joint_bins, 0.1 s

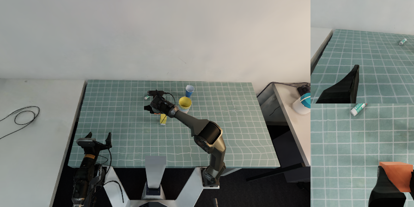R joints 48 107 -89 -17 62 53, 330 -18 142, 33 0 -95, 1 -100 0, 28. L joints -1 -1 0 -7 22 -1, 174 281 152, 94 -9 -32, -6 -99 11, 100. Camera -143 -9 1022, 51 0 -86, 1 -100 0

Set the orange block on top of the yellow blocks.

129 124 134 126 128 132 45 128 128 128 128 128 128 255
